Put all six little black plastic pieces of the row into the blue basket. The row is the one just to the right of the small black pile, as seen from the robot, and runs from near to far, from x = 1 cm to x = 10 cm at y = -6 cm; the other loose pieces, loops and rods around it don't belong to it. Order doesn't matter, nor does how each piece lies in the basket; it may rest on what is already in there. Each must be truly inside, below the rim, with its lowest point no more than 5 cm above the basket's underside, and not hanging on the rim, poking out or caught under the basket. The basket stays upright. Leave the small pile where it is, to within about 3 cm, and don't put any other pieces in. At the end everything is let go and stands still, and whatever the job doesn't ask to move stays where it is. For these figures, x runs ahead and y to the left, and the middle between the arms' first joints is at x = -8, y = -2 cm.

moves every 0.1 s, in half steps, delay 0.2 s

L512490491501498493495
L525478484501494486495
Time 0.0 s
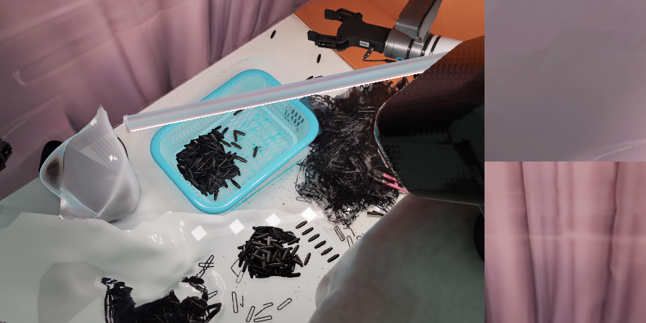C564 R540664404419526553555502583062e615626310 L406639318466560572590499543062e473618239

L541472477499492479492
L557472473495492473494
L535482484497496485500
L538492487496496486494
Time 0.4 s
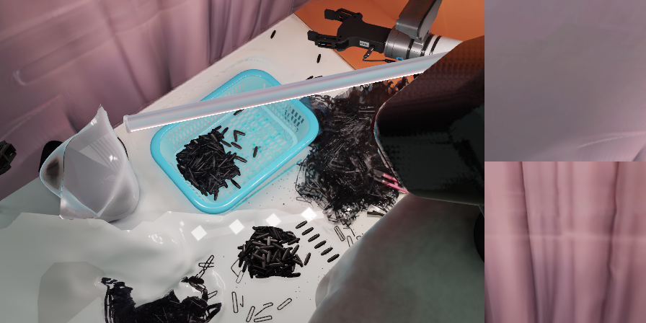C564 R540664404419526553555502583062e615626310 L413635314471565571587487548054e472617239

L557498479491490475495
L549496483492494481500
L548504484491494483494
L560512481490488477494
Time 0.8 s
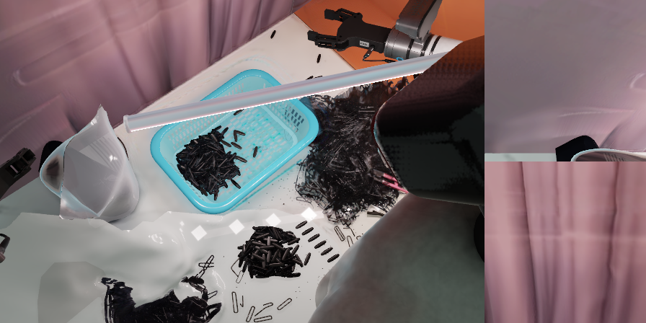C564 R540664404419526553555502583062e615626310 L424634310478572566581476554048e470615240

L551510487492492481500
L553516491492492481494e495498493
L563522488489488479495e496498489
L548518484490492484500
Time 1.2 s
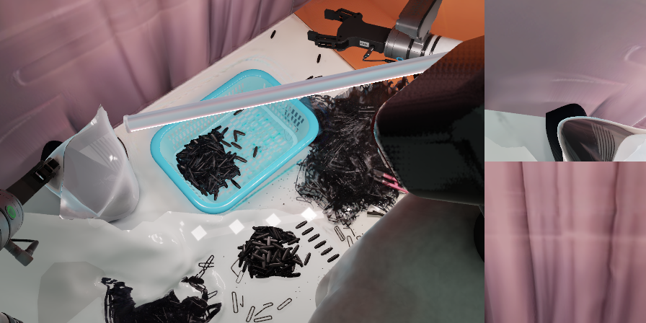C564 R540664404419526553555502583062e615626310 L435636307485579560571467562040e470615242

L546520487491490483494
L559526490490486477494
L552524495491492483500e499500492
L552524498491492483494e497500485
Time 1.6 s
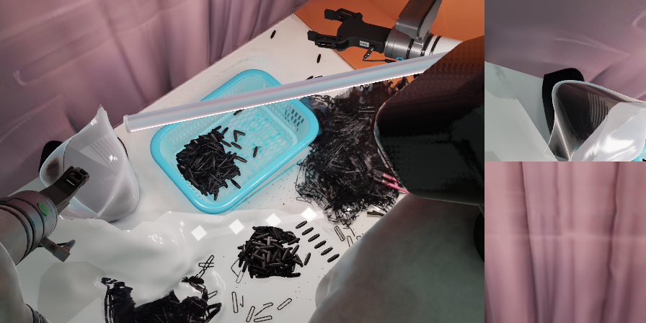C564 R540664404419526553555502583062e615626310 L444640304491584553562463570034e470615242

L555528492490486480494
L548526494491488483500
L552528498492488481494
L560530501492486478495e509508495
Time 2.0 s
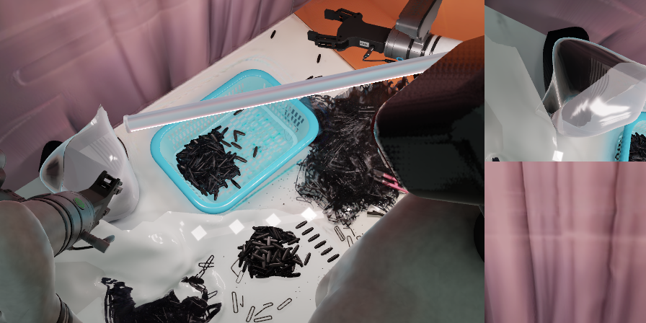C564 R540664404419526553555502583062e615626310 L455646303498588547550460577027e471616242

L556526501492490481500e500504484
L548526500492488484494
L557530502490484480495
L556526503492488481500e514510496
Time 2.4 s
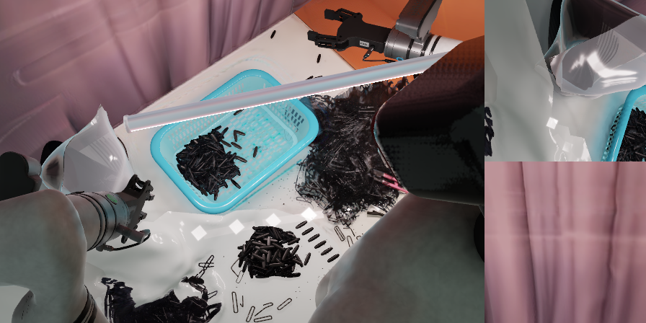C564 R540664404419526553555502583062e615626310 L467652303507591541534459585020e474618242

L554528502492488481494e510508487
L556530501492484481494
L554526502494486482500
L558526505494486482500e516510492
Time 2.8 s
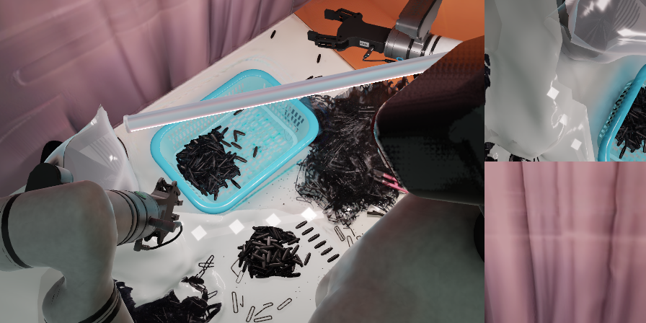C564 R540664404419526553555502583062e615626310 L478657303515592537521461590014e477620242

L563532504490484480500e516508487
L553526504492486484500
L555526505492484484500
L565530505492482481500e521510489
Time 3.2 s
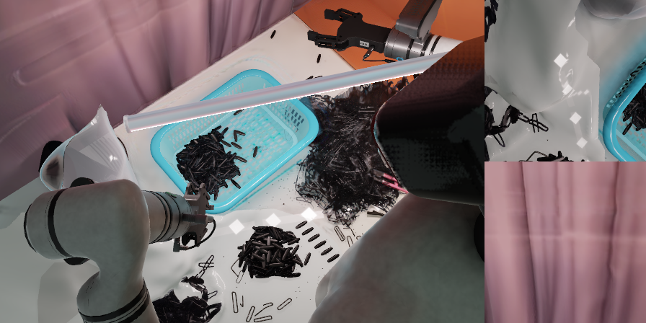C564 R540664404419526553555502583062e615626310 L489663304523591533506465593012e482623240

L560526504492486481500e511506483
L553526501492486484500
L557530502491482483500
L560526504492484481500e521508486
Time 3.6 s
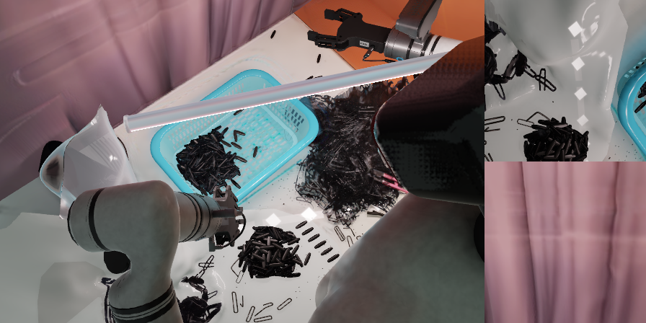C564 R540664404419526553555502583062e615626310 L502670304531590530489472595012e487625238

L562524503492482484500e515506481
L560528499492482484500
L557526499492484484500
L561524500491482483500
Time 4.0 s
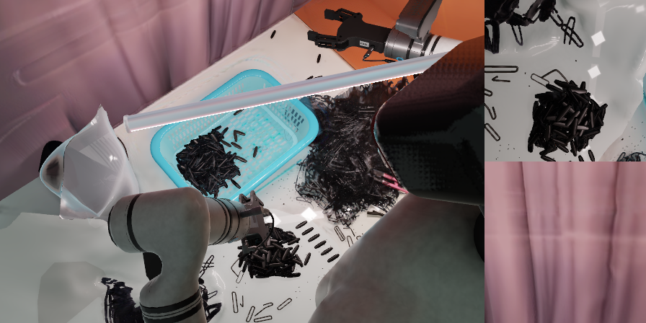C564 R540664404419526553555502583062e615626310 L515676304539587529474480595012e493627236

L567524502491480483500e519504479
L561520500492482484500e504500475
L544518496494486488500
L538516497495488491500
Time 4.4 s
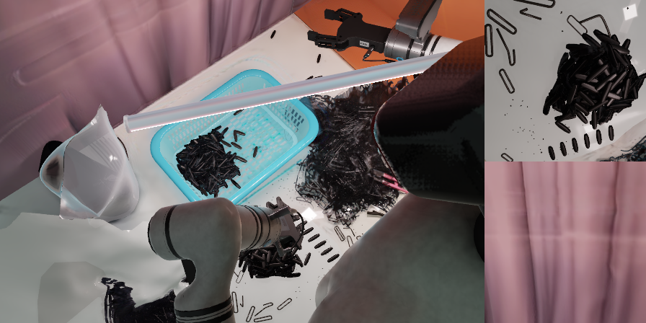C564 R540664404419526553555502583062e615626310 L529680304546584529461490591012e499628232

L536512500496490492500e498500486
L530508501496492492500e483496486
L510508497
L510504500498496499500
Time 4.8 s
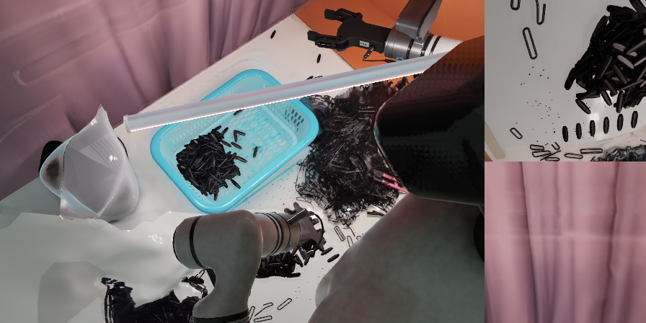C564 R540664404419526553555502583062e615626310 L535683304549582529454496589012e500628229

L514504501500494497500e478496493
L517502501498496496500e469494491
L507504498498498499500
L510504500500496497500
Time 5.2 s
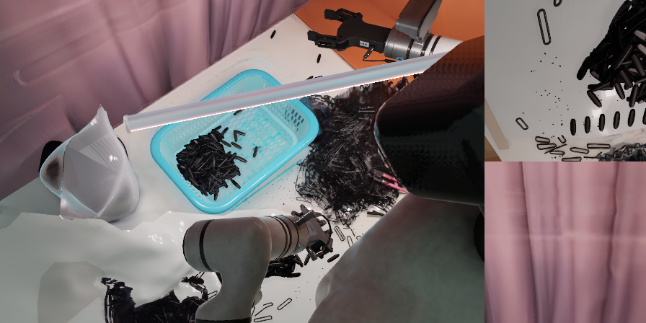C564 R540664404419526553555502583062e615626310 L539684304550582530450499587012e497628228

L513504500498496496500e478494495
L510504500e464492500
hold
hold
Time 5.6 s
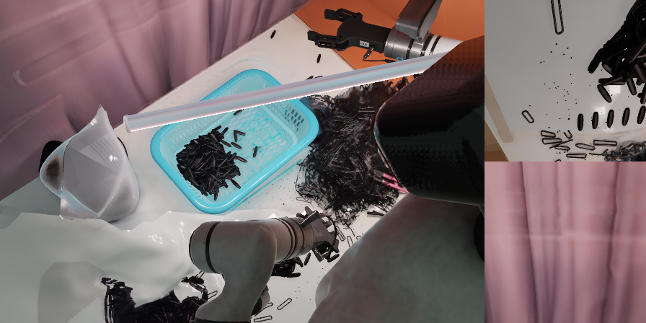C564 R540664404419526553555502583062e615626310 L541684304551581530449501586012e494627227

hold
hold
L509516489
L515530478
L506524482
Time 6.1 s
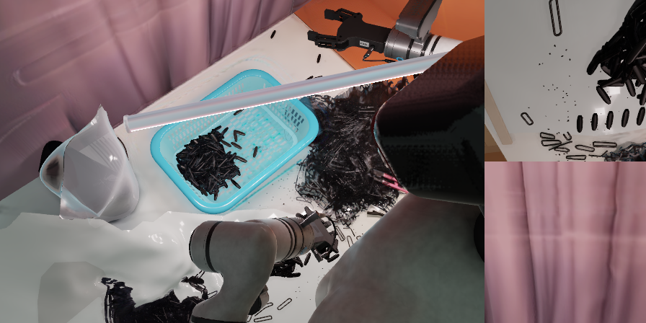C564 R540664404419526553555502583062e615626310 L542686303551581530449500586012e492626226

L504522488e478492485
L508524486e474490487
L502524484
L503518490
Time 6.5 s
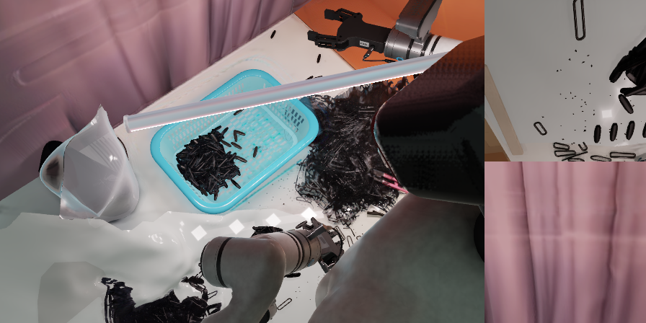C564 R540664404419526553555502583062e615626310 L544691299551581530449501586012e492626223

L503512492
L503510492e484494495
L503512492e481494495
L499514492
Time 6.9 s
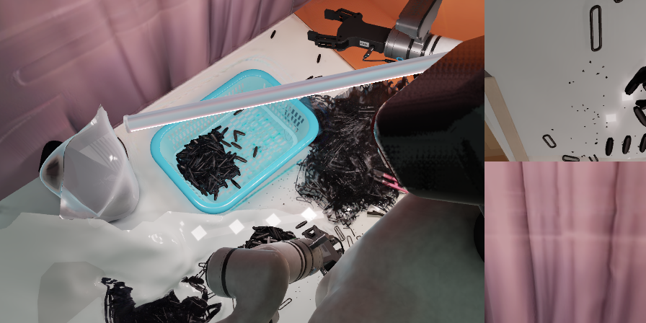C564 R540664404419526553555502583062e615626310 L546694298551581530449501586012e491625222

L503512492
L503510492
L500506497
Le489496501
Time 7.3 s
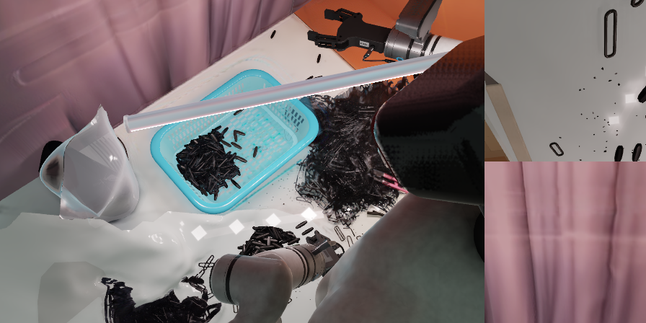C564 R540664404419526553555502583062e615626310 L546696296551581530449500586012e489625221

Le489496501
hold
hold
hold
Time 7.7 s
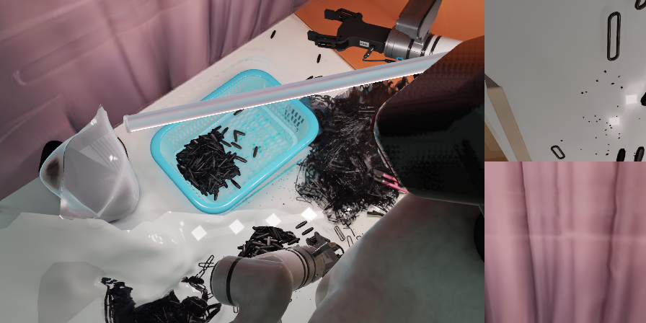C564 R540664404419526553555502583062e615626310 L546696296551581530449500586012e488624221

L502506497
L502510494
L502508494
L500508497
L500508500
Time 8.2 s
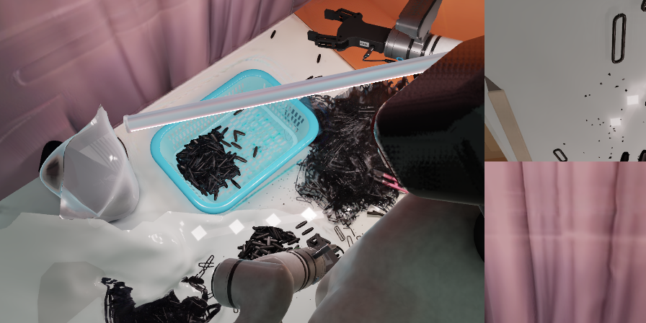C564 R540664404419526553555502583062e615626310 L547697295551581530449500586012e488624221

L500508500e486496504
L503506500e483496505
L497508500
L497508500
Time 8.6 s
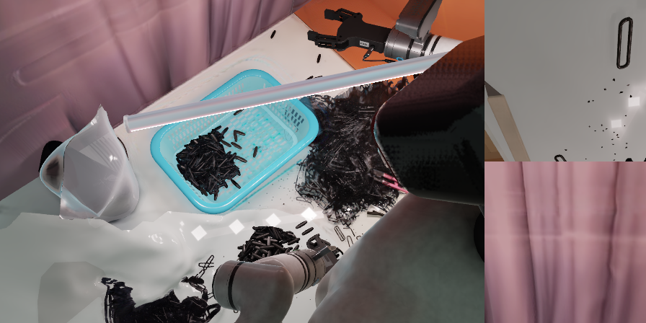C564 R540664404419526553555502583062e615626310 L547699295551581530449501586012e488624221

L497508498
L495508496
L495508496
L495508496
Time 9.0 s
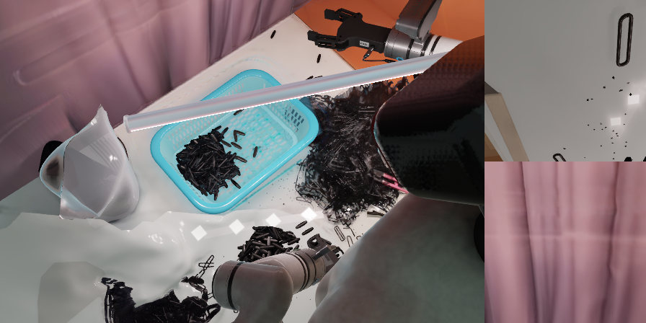C564 R540664404419526553555502583062e615626310 L547699296552580530449501586011e487624221

L495508496
L495508496
L495508496
L495508496
L495508496
L495508496
L495508496
L495508496
L495508496
L495506496499500502488
L495504496499500502488
L494502498
L497502498
L497502498
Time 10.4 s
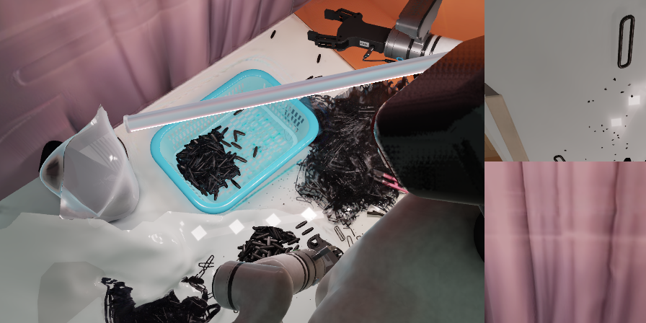C564 R540664404419526553555502583062e615626310 L547699296551580530449501586004e487624221

L497500498
L497500498
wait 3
L495478506500500503496
L493456512502500504496
L482430532511502506496
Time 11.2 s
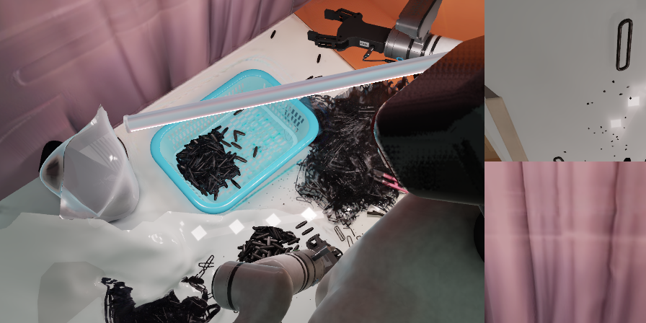C564 R540664404419526553555502583062e615626310 L546698295550581529448501586004e486624222

L471420541514502508496
L458420556519502515496
L451426566521502519496
L453444562520502516496
